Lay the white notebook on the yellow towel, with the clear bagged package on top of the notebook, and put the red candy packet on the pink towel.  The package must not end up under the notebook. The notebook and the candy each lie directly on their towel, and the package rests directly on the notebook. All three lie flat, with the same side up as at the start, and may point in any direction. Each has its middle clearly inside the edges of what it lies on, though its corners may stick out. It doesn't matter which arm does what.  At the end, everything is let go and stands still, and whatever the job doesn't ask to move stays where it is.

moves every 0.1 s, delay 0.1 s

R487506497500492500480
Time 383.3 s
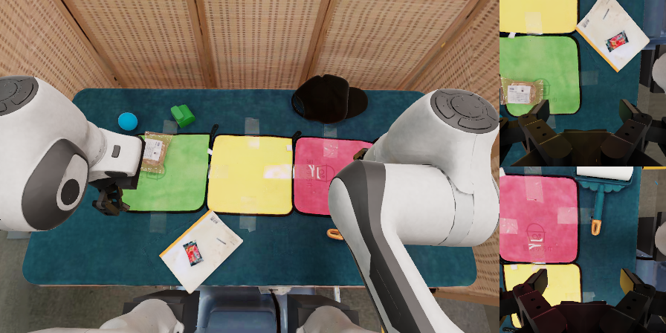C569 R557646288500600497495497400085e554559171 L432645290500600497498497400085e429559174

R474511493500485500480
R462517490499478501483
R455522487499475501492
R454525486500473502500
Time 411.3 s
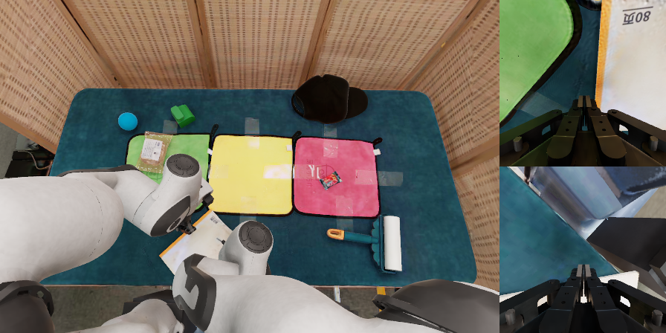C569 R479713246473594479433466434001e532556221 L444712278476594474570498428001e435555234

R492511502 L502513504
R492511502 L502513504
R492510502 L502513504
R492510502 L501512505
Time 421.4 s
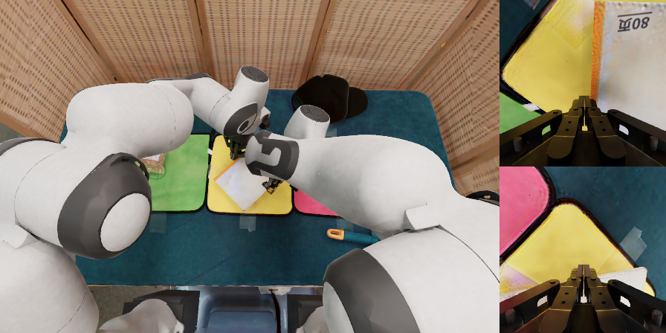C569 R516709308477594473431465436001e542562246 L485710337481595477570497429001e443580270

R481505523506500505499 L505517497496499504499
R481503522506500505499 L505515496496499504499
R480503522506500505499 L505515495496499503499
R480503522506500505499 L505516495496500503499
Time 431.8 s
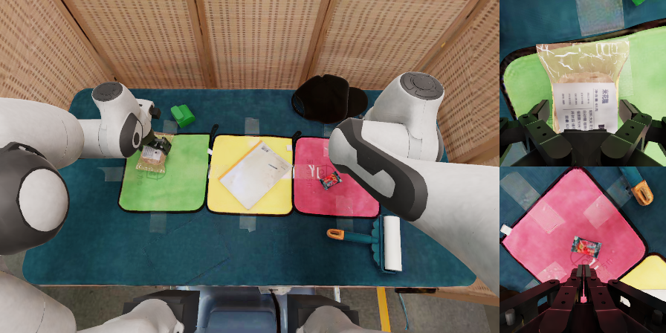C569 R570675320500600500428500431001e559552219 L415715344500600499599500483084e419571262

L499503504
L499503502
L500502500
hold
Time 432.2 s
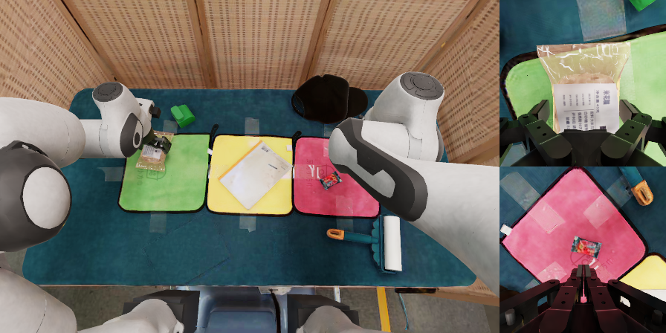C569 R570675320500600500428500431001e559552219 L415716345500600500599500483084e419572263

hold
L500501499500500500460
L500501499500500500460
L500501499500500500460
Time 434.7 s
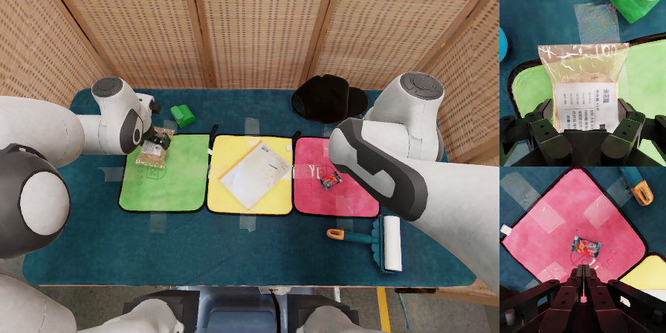C569 R570675320500600500428500431001e559552219 L418709348499600502598502483075e422569260

L550470475497499499460
L551479473497499498490
L550485472497499498490
L548487472497499499490
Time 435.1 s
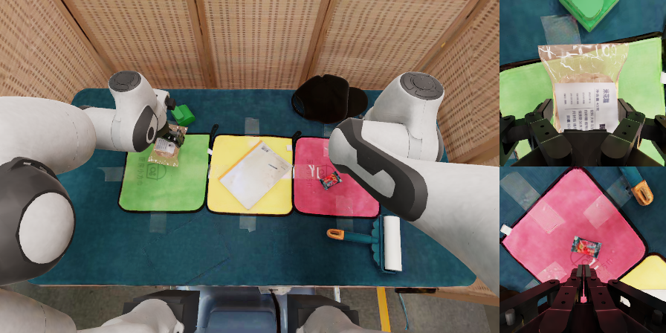C569 R570675320500600500428500431001e559552219 L433705345499600502598501482075e427566257

L547486474
L547486475
L547485476
L546485476
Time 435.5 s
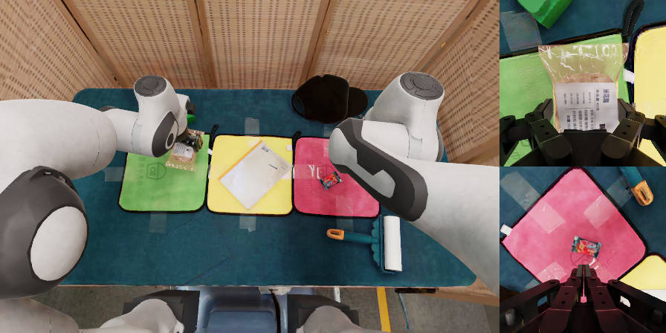C569 R570675320500600500428500431001e559552219 L447705342500600501598500482075e431566256

L544485476
L543486476
L543486477
L543486477
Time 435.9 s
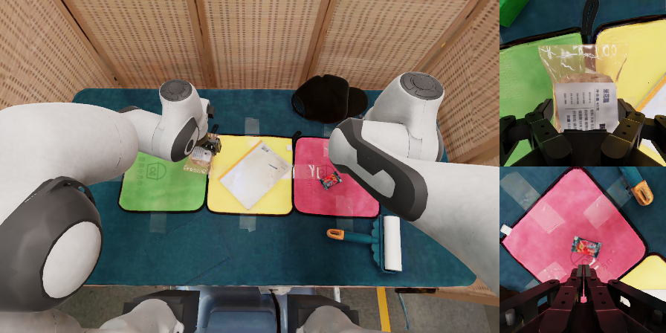C569 R570675320500600500428500431001e559552219 L462705339500600501599500483075e436565255

L542486478
L542487479
L541487480
L541487482
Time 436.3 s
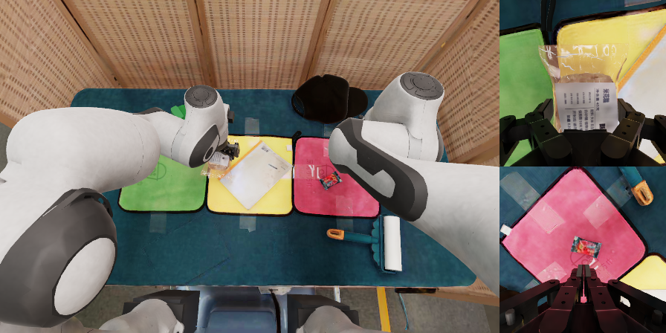C569 R570675320500600500428500431001e559552219 L477705334501600501599499483074e440565254

L542487483
L542488484
L542492485
L541497486
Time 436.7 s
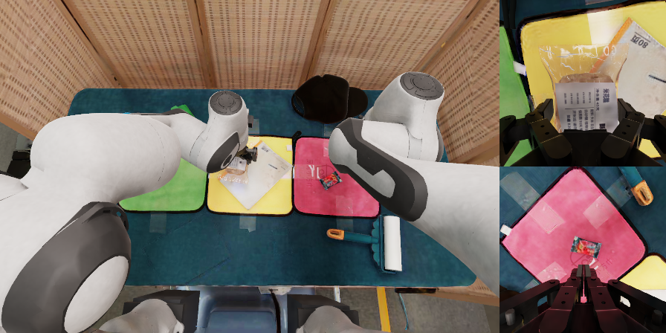C569 R570675320500600500428500431001e559552219 L491704331501600502599499483074e445566254

L528498489
L522505491497500502490
L516508492497500502490
L514510493
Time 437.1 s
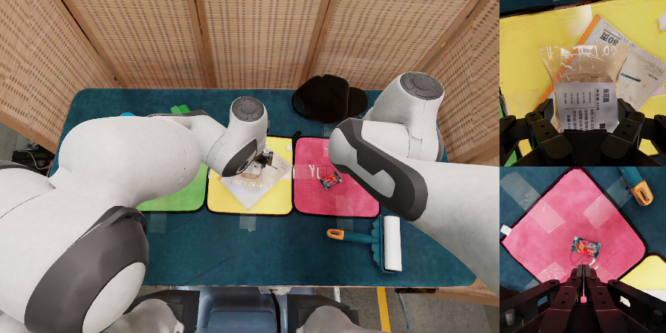C569 R570675320500600500428500431001e559552219 L500706328501600501599499483074e448568255

L512508495
L508507496
L505505498
L502504499
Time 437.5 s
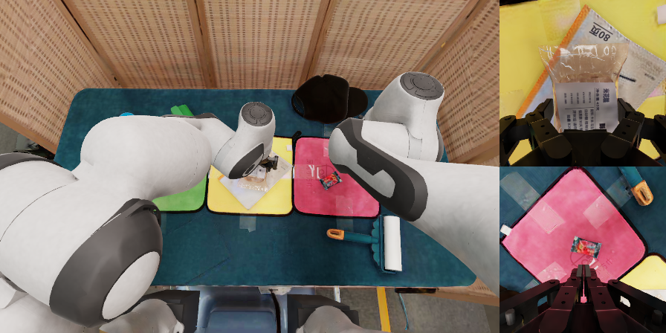C569 R570675320500600500428500431001e559552219 L503711327500600499599500483074e451570258

L501503500
L500502501
L500502501
L500501501
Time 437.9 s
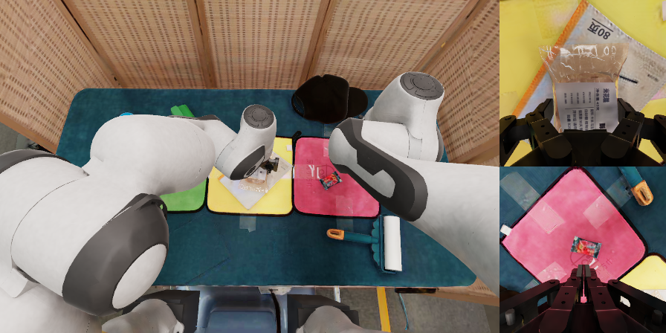C569 R570675320500600500428500431001e559552219 L503713327500600499599500483074e451572259

L500501501
L500503501
L500503501
L500503501
L500502501501499500514
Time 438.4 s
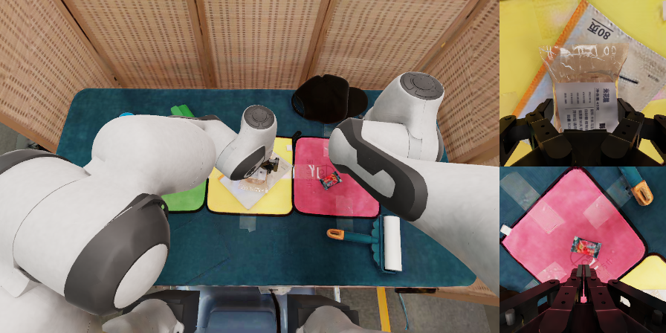C569 R570675320500600500428500431001e559552219 L503713327500600499599500483074e452572259

L500502501501499500511
L500502501500499500511
L499501500500500500505
L499498500
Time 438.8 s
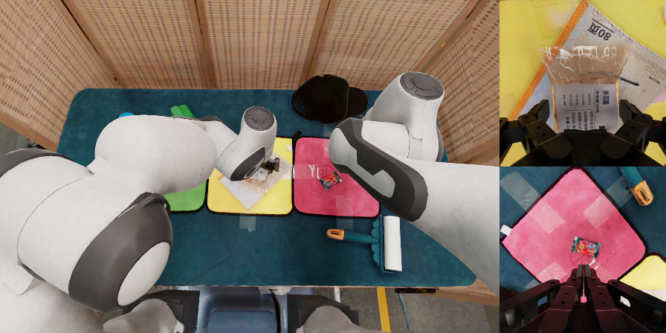C569 R570675320500600500428500431001e559552219 L504714327500600500599500484085e452572260

L499498499
L499498499
L499498499
L499498499
L499498499
L499498499
L499498499
L499498499
L499498499
L499498499
L499498499
L499498499
L499498499
L499498499
L499498499
L499498499
L499498499
L499498499
L499498499
L499499499
L499499498
L499500498
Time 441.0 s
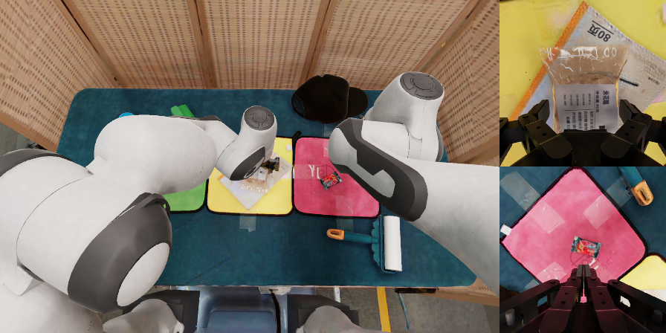C569 R570675320500600500428500431001e559552219 L503714327500600500599500483085e452572259

L499500498
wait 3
L500488500
L500475500
L500453500
L501434500
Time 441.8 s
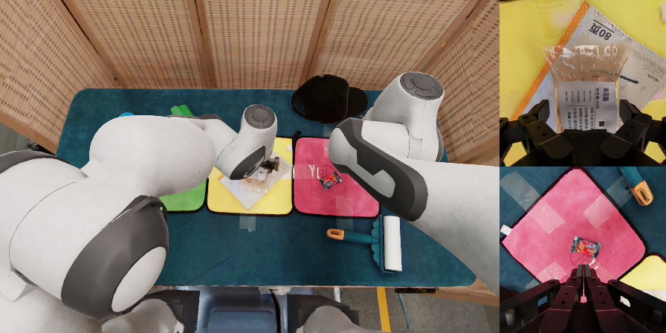C569 R570675320500600500428500431001e559552219 L503709327499600500599501483085e450569256

L501422499
L502416498
L502440497
L503465497
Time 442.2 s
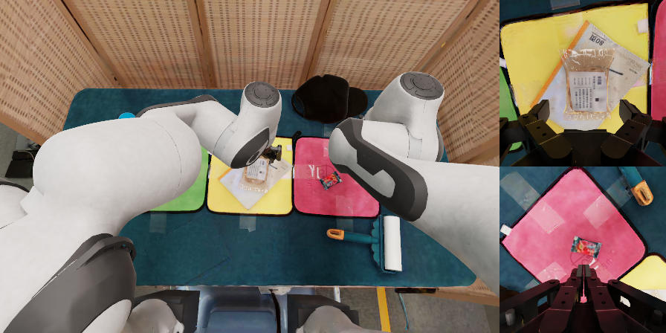C569 R570675320500600500428500431001e559552219 L503687328498600501599502483085e447562247

L503489497
L504503497498500497500
L504507498498500497500
L505505499498500497500
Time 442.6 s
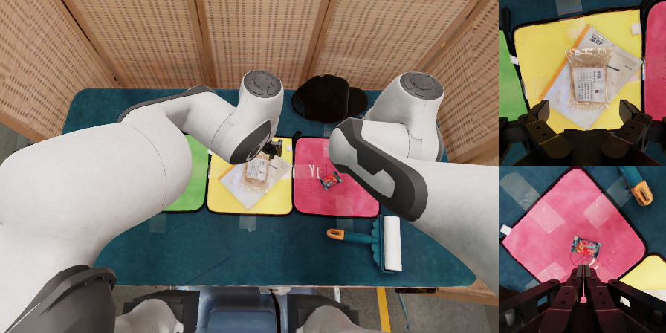C569 R570675320500600500428500431001e559552219 L502683326498600500599502483085e446560242

L506504502
L506503503
L505502504
L505501505
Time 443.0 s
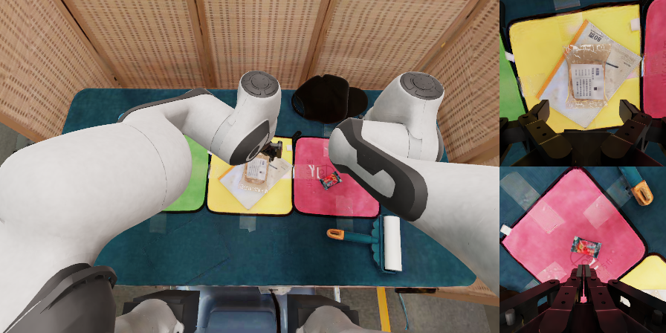C569 R570675320500600500428500431001e559552219 L502684326499600499599501483085e446560242

L504500505
L503500504
L502500503
hold
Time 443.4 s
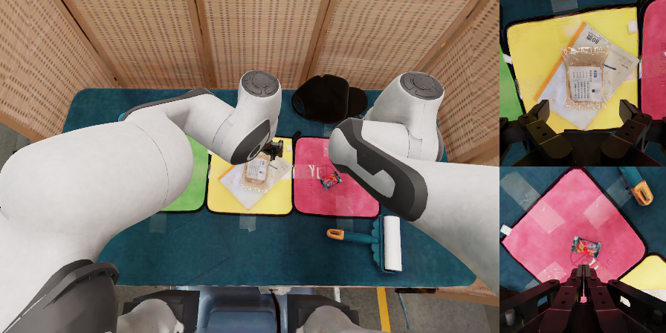C569 R570675320500600500428500431001e559552219 L503684327500600499599500483085e446560243

hold
hold
hold
hold
R500499500500500500540
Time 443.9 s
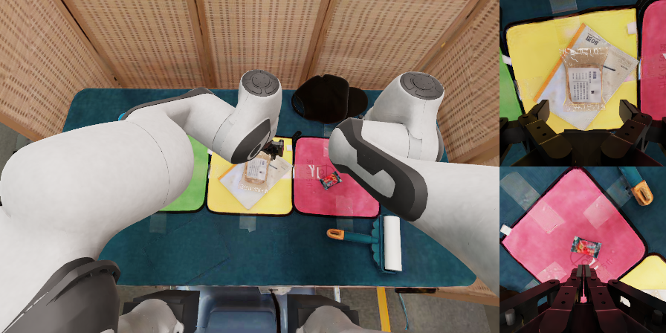C569 R570675320500600500428500431001e559552219 L504684327500600499599500483085e446560243

R500499500500500500540
R500500500500500500540
R500500500500500500540
R500500500500500500540
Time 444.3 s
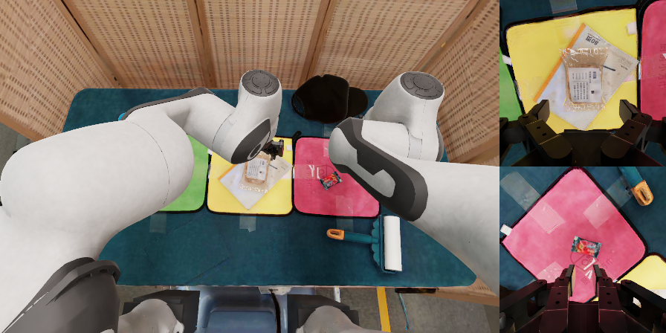C569 R570675320500600500428500431030e559552219 L504684327500600499599500483085e446560243

R500500500500500500540
R500500500500500500540
R500500500500500500536
R500500500500500500527
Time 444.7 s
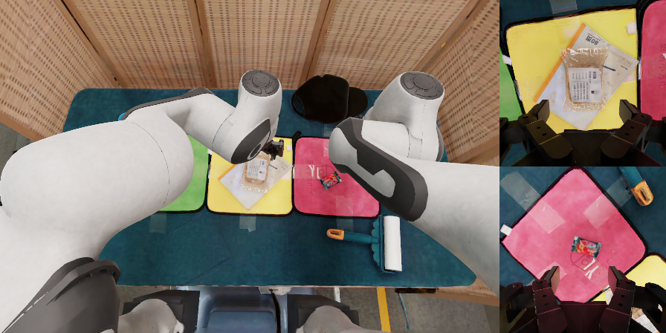C569 R570675320500600500428500431066e559552219 L504684327500600499599500483085e446560243

R500500500500500500519
R500500500500500500509
hold
hold
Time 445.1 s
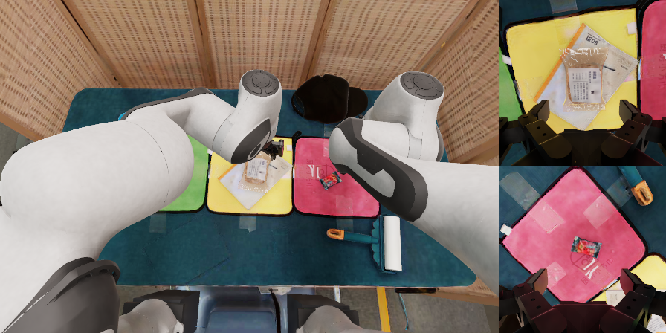C569 R570675320500600500428500431085e559552219 L504684327500600499599500483085e446560243

hold
hold
hold
hold
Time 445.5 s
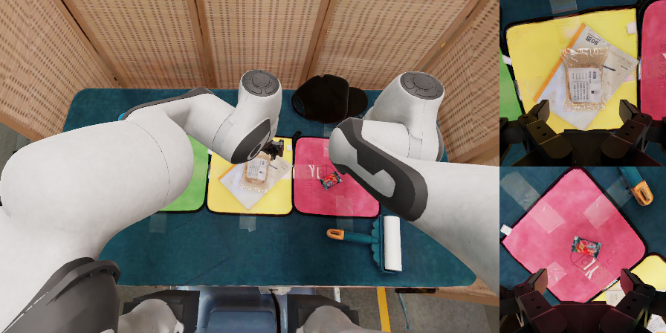C569 R570675320500600500428500431085e559552219 L504684327500600499599500483085e446560243

hold
hold
hold
hold
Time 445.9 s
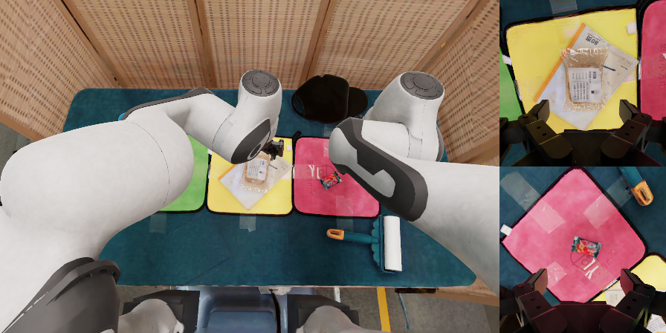C569 R570675320500600500428500431085e559552219 L504684327500600499599500483085e446560243

hold
hold
hold
hold
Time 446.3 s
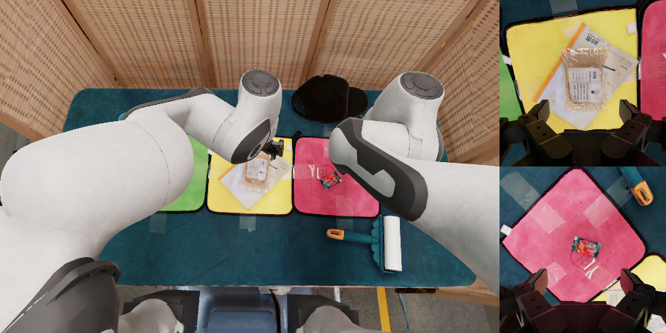C569 R570675320500600500428500431085e559552219 L504684327500600499599500483085e446560243

done
